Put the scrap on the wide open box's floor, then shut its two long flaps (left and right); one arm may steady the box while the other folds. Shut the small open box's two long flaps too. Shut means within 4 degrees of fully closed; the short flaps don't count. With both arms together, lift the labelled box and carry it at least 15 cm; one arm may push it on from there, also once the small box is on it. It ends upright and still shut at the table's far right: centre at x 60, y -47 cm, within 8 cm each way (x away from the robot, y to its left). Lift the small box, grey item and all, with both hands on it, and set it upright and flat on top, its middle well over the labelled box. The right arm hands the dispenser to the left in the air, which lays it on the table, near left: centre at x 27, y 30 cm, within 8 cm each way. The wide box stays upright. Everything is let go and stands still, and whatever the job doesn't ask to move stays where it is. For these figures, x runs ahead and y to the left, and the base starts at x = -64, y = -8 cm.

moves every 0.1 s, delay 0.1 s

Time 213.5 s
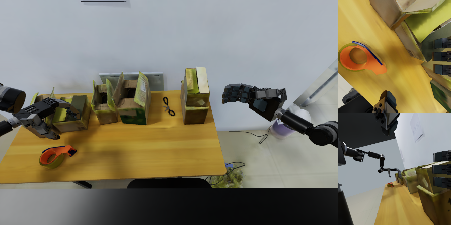C554 R579630366410478463539421453114e674609266 L368673350516593466491536593114e363582329 E500554

L499505503e503508499
L500504502e503508499
L500505501
L500505501
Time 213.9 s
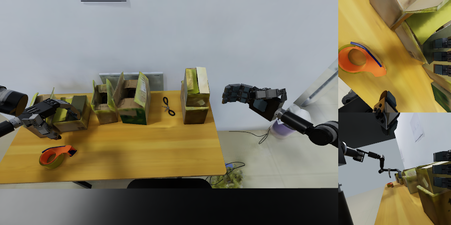C554 R579630366410478463539421453114e674609266 L367675351515593466490536593114e364584329 E500554

L500504501
L500503501
L500503501
L500504500
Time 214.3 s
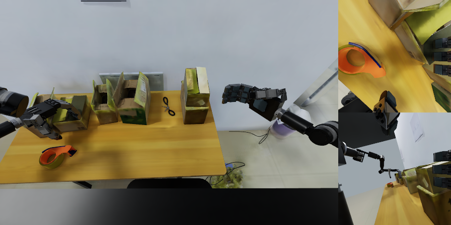C554 R579630366410478463539421453114e674609266 L367676351516593466491536593114e364585328 E500554

L500503500
L500503500
L499502501
L499503500
